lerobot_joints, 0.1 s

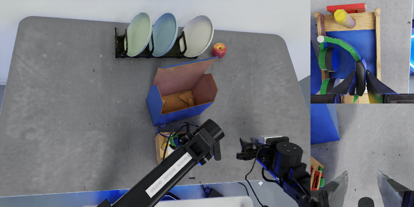R joints 15 52 47 -40 8 9, 273 -250 177, 69 5 -73, 7 -100 -1, 39. L joints -52 108 99 -66 2 38, 248 -33 146, 11 -23 -97, -99 -1 -11, 14. Camera 145 206 860, 35 -18 -92, -5 -98 17
{"right_j1.pos": 15.1, "right_j2.pos": 52.2, "right_j3.pos": 46.6, "right_j4.pos": -40.3, "right_j5.pos": 7.5, "right_j6.pos": 8.8, "right_grip.pos": 43, "left_j1.pos": -52.5, "left_j2.pos": 107.9, "left_j3.pos": 99.2, "left_j4.pos": -66.1, "left_j5.pos": 1.9, "left_j6.pos": 37.7, "left_grip.pos": 15}

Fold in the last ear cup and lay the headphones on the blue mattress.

{"right_j1.pos": 14.7, "right_j2.pos": 52.0, "right_j3.pos": 46.8, "right_j4.pos": -40.1, "right_j5.pos": 8.3, "right_j6.pos": 9.3, "right_grip.pos": 44, "left_j1.pos": -52.9, "left_j2.pos": 107.5, "left_j3.pos": 98.5, "left_j4.pos": -64.5, "left_j5.pos": 2.4, "left_j6.pos": 36.0, "left_grip.pos": 1}
